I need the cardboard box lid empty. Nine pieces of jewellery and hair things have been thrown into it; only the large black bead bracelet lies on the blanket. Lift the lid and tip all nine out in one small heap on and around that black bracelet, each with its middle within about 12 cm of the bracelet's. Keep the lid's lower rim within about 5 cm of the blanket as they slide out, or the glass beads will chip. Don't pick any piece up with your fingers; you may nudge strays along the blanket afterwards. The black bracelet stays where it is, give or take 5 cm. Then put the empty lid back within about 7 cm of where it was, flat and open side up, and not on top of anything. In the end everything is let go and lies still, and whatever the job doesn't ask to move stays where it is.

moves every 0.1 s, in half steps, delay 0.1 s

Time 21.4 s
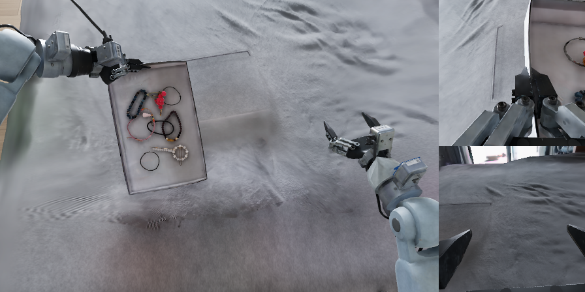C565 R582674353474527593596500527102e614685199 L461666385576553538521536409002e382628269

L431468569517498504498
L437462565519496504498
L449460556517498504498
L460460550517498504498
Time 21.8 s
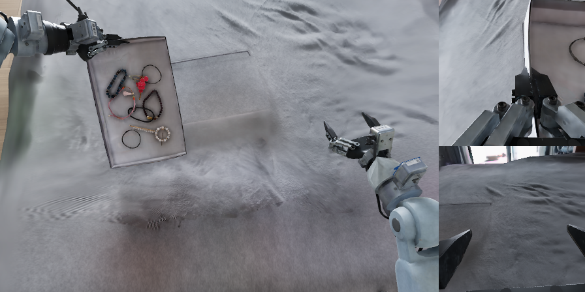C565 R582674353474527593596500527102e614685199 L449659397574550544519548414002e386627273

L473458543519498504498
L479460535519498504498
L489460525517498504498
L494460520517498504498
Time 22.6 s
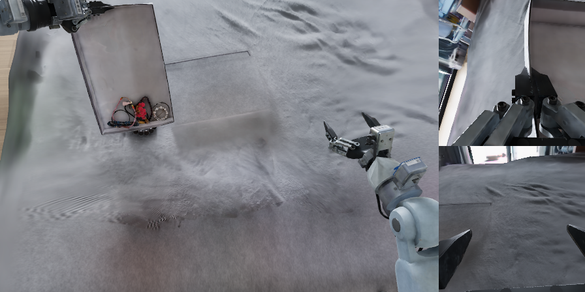C565 R582674353474527593596500527102e614685199 L444642406571539558516572432002e386625272

L506464482530500508498
L510462471532500507498
L518468453535502509498
L524470441537504508498
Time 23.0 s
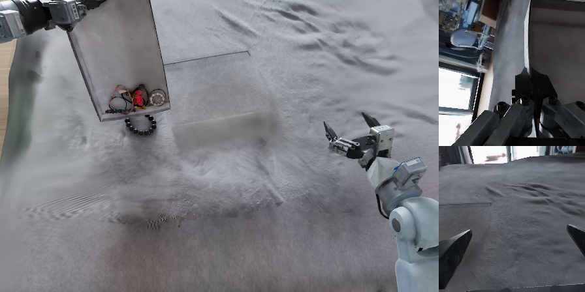C565 R582674353474527593596500527102e614685199 L445633402568528568512587452002e378627263

L526482424535504509498
L530488415535502509498e455528418
L533498402535502509498e460528411
L536502396536504506498
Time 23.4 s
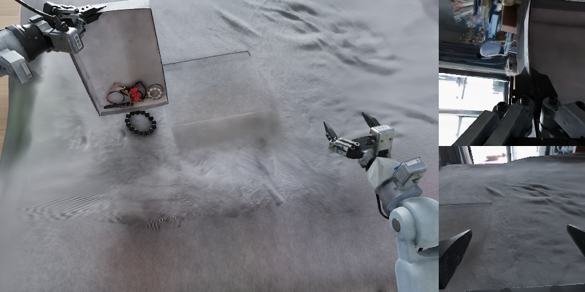C565 R582674353474527593596500527102e614685199 L448629387567513573506597477002e369629246

L535506392535502509498
L535510392533502509498
L536514396535504509498
L532520403535502509498
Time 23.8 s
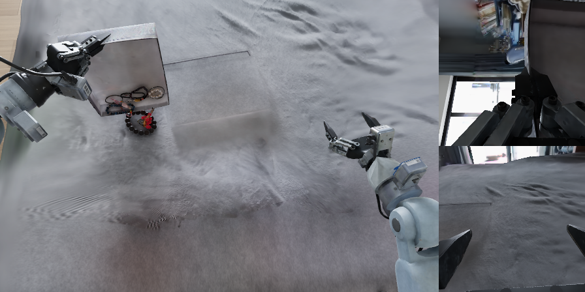C565 R582674353474527593596500527102e614685199 L453628366567497574500600505002e363629230

L525528410532500507498
L524532417532502507498
L522542425533502509498
L517548431533500509498
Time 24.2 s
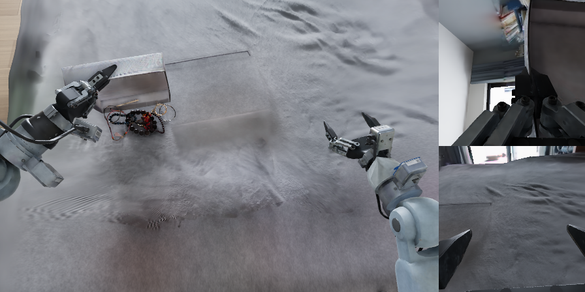C565 R582674353474527593596500527102e614685199 L458632349568481570494595531002e362628220

L516556433532500507498
L516562433532500507498
L516568435532500507498
L518570433530500508498
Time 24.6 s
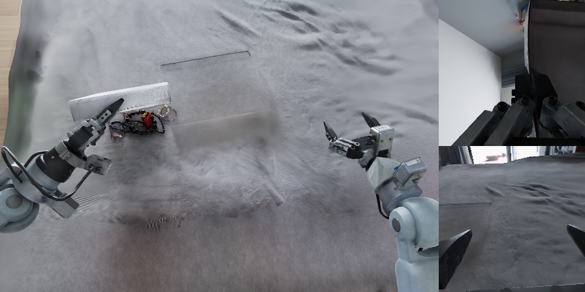C565 R582674353474527593596500527102e614685199 L461641335570467563489583555002e362629219

L512568444524500507498e504534507
L508560453520500506498e503536505
L502540473515498503498
L502530483509500502498
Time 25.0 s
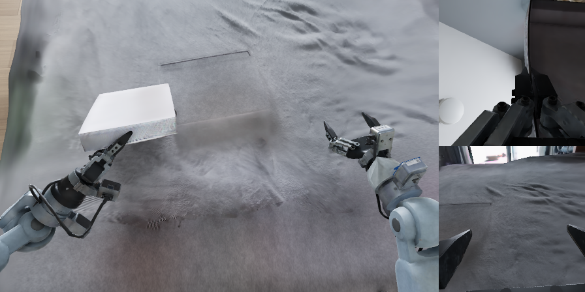C565 R582674353474527593596500527102e614685199 L463652326571460558486572567002e362634220

L500514492
L500510498
L500504498
L500504498
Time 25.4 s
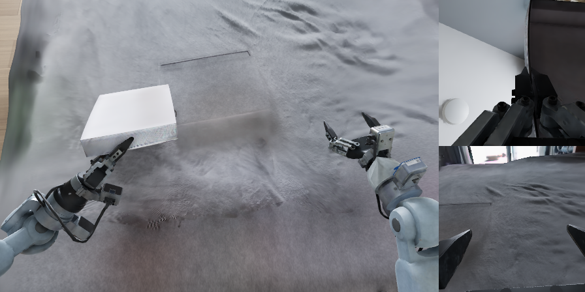C565 R582674353474527593596500527102e614685199 L463653325572459557486571569002e362635221

L500504498
L500504498
L500504498
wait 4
L501488504
L500476508498500498498
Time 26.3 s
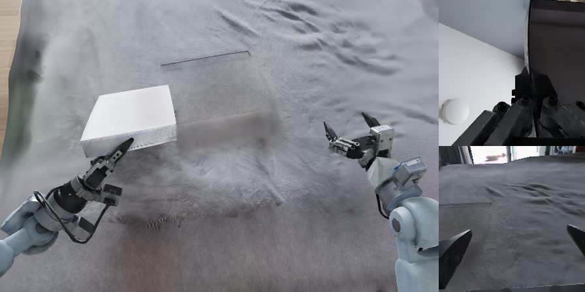C565 R582674353474527593596500527102e614685199 L463653325572460557485571569002e362634221

L499436539485498495498
L496406566474498494498
L497384589469500489498
L499386607462502488498
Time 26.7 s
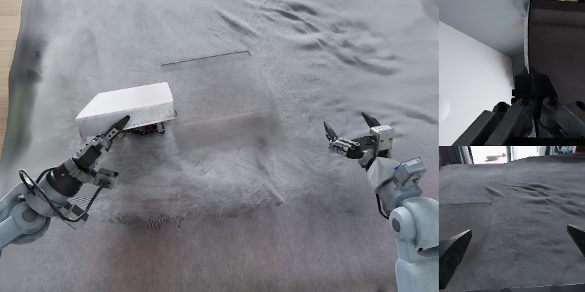C565 R582674353474527593596500527102e614685199 L462638341568471567490587549002e362632222

L503396614458502487498
L504404618458500487498
L511428612456498487498e521546577
L514440610456498485498e531548591
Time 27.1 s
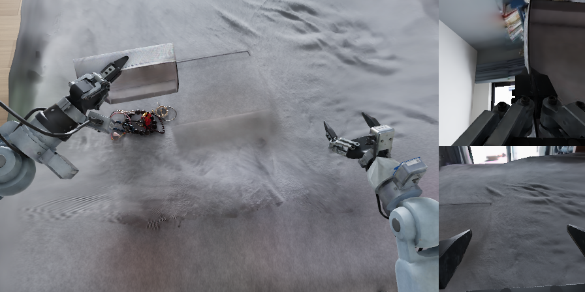C565 R582674353474527593596500527102e614685199 L463626362566488574497598519002e365635231

L527458594451500484498
L536472588447498485498
L553480564445498484498
L567490542445498482498
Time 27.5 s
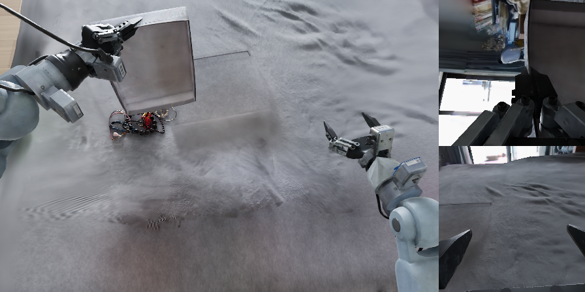C565 R582674353474527593596500527102e614685199 L473623381565514575510596473002e374641253

L581506513445500484498e556510586
L589522494443500484498e559512579
L595544475443500482498
L596560464443500482498
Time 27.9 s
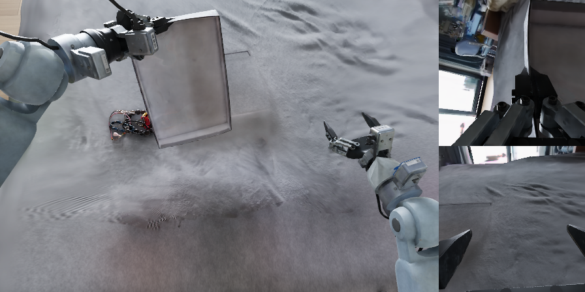C565 R582674353474527593596500527102e614685199 L488630380567533566520578440002e384643266

L599584455443500484498
L598600453444500486498
L592618453446500486498
L586626454447500485498
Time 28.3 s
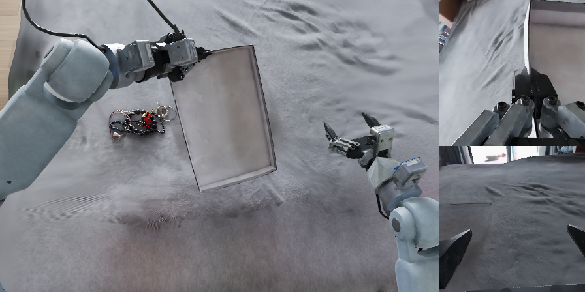C565 R582674353474527593596500527102e614685199 L507649371571549550528545415002e394649275

L581634459450500487498
L580634464454500488498
L579632468457500489498
L579628468459500489498
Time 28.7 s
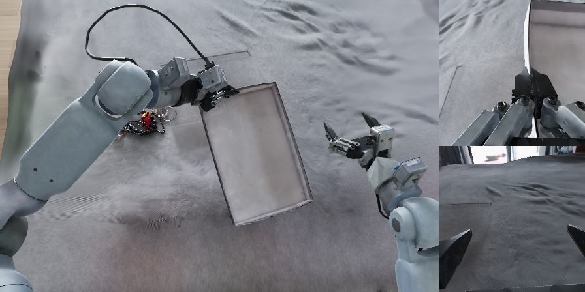C565 R582674353474527593596500527102e614685199 L524675363576556532531512406002e405659278

L572612476465498491498
L567602479470500492498
L564578482478500495498
L560562485483500496498e538508514
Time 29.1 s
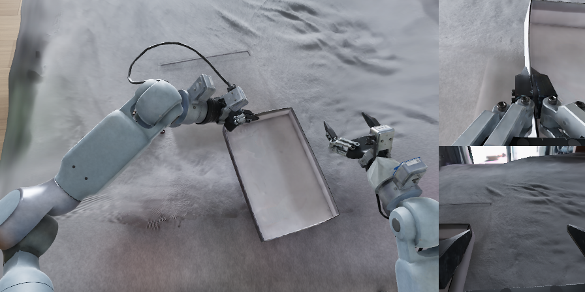C565 R582674353474527593596500527102e614685199 L538696359579558521532491406002e414666280

L560536483489500496498e531494518
L555520490
L543518490
L529528491
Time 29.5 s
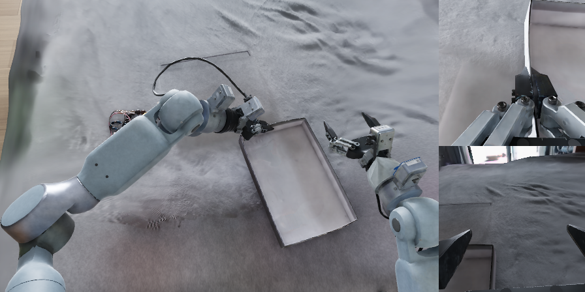C565 R582674353474527593596500527102e614685199 L549701356580558518531486406002e420666282

L509536496e495486507
L505528497e490476510
L497516503
L497508503
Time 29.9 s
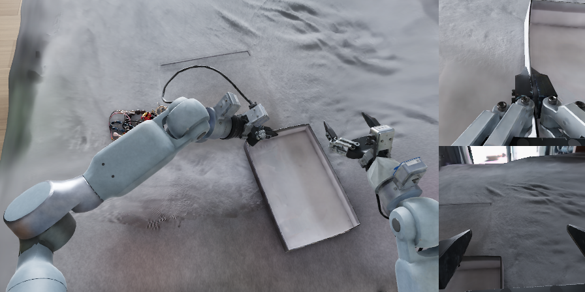C565 R582674353474527593596500527102e614685199 L550707355580558518531485406002e421665283

L498504502
L498504502e495486505
L498502500e495486505
L496502501
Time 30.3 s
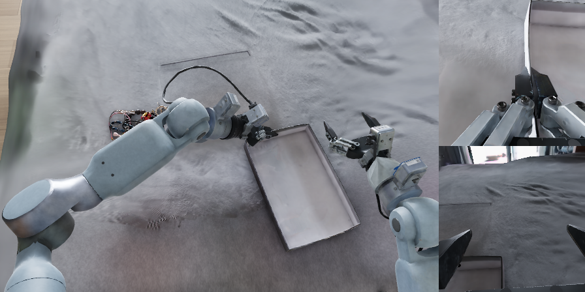C565 R582674353474527593596500527102e614685199 L551707355580557518531485406002e420664283

L496502501
L496502501
L496502501
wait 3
L500502500500500500518
L500502500500500500518
L500500500500500500515
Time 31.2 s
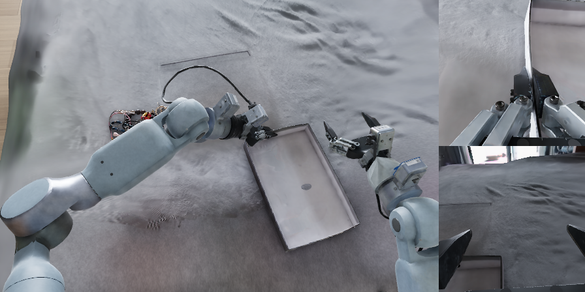C565 R582674353474527593596500527102e614685199 L550708355579558518532486406015e420664284

L504496499500500500505
L504496499
L504496499
L504494499
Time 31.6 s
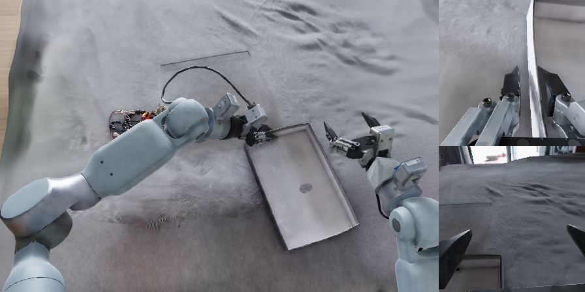C565 R582674353474527593596500527102e614685199 L550708356579558518532486406019e420663284

L502482500500500498516
L500470500500500498516
L482434500502500500521
L463408500502500500513e455440510
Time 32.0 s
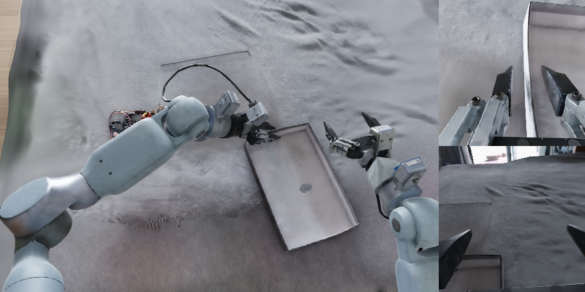C565 R582674353474527593596500527102e614685199 L549703355579558517532485406037e416661283

L428392500503496497517e423434493
L399402496505494497511
L374424487507488494517
L369434480510484492512
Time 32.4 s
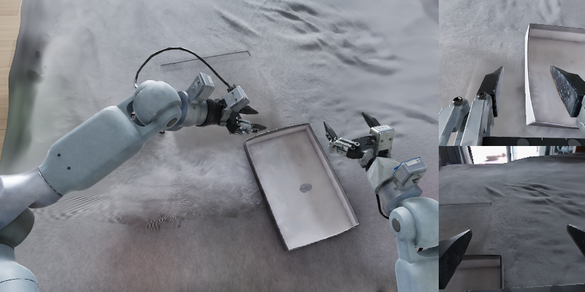C565 R582674353474527593596500527102e614685199 L530683355580555524536486408055e400652277

L363454473510478492517
L362464469510474492512e386472384
L361474464511474493517e394460374
L358482462510474498512
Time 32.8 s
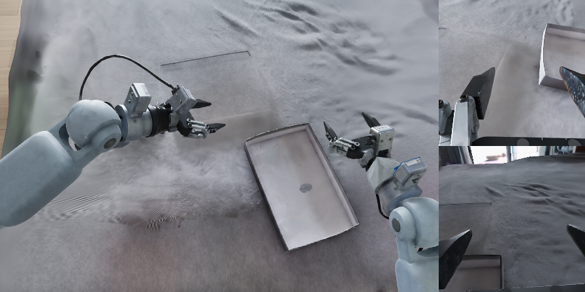C565 R582674353474527593596500527102e614685199 L500674352577547543553491415075e378647255

L360488460508474498517
L360488460508472500512
L357494456507472505517
L360496453505472505512
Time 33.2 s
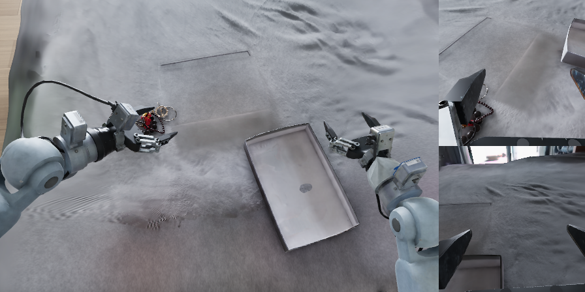C565 R582674353474527593596500527102e614685199 L470671345566544561569496428094e365634228

L360500453503470505508
L360504449501470504500
L376506450500476502500
L389508453498482502500e523392419
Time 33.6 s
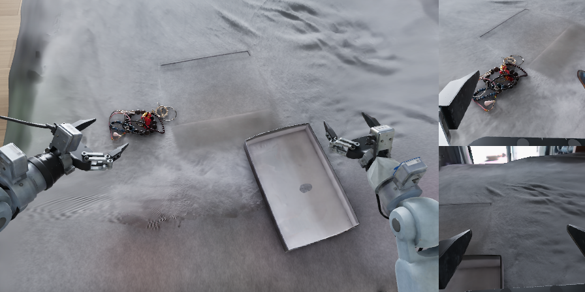C565 R582674353474527593596500527102e614685199 L441670336551543574582500443101e362616204

L425510466498490502500e520418452
L452510478499496504500
L479506488
L489504496
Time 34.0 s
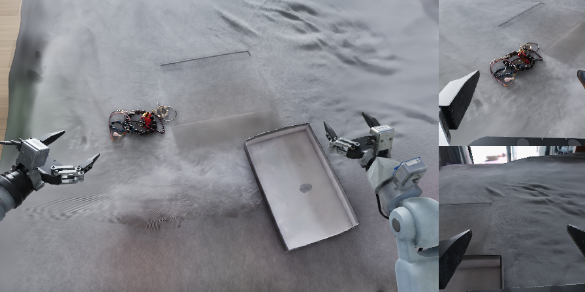C565 R582674353474527593596500527102e614685199 L430671331548544576585500447101e365604195

L498504498
L498504498
hold
hold
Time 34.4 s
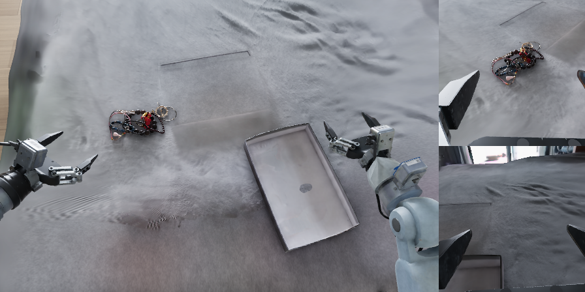C565 R582674353474527593596500527102e614685199 L430671331548544576585500447101e365603195

hold
hold
hold
hold
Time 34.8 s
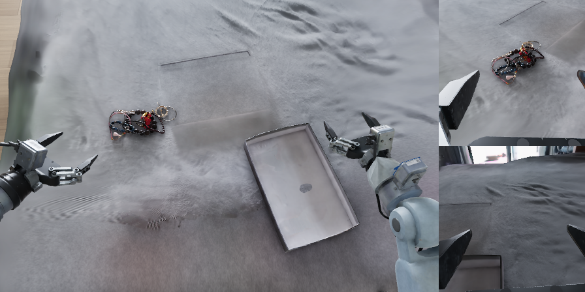C565 R582674353474527593596500527102e614685199 L430671331548544576585500447101e365603195

hold
hold
hold
hold
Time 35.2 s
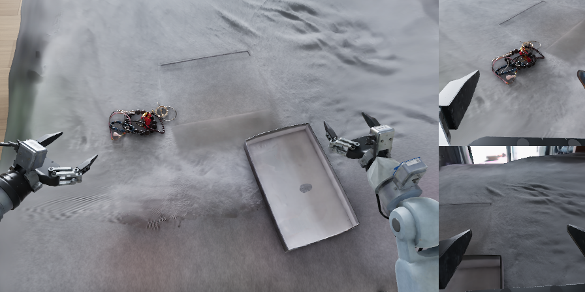C565 R582674353474527593596500527102e614685199 L430671331548544576585500447101e365603195

done
